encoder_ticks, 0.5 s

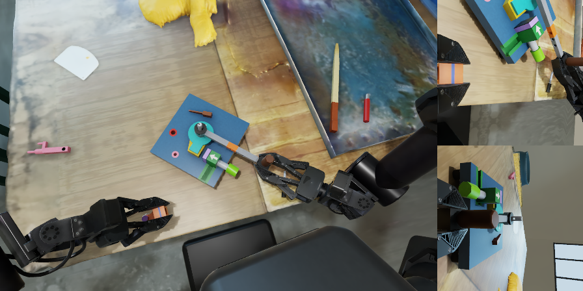R joints 80 -136 0 -121 -24 -59 -67, 297 -112 77, 68 71 -18, 73 -69 1, 26. L joints 2 121 -33 -143 54 -9 -22, 235 162 88, 5 -70 -71, -100 -8 1, 26. Camera 170 38 709, 31 -8 -95, -25 -97 0
2954,497,2053,671,1772,1377,1282,26,2071,3426,1676,424,2664,1951,1793,26

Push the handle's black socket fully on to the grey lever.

2941,506,2067,671,1774,1369,1285,0,2071,3426,1676,424,2664,1951,1793,0
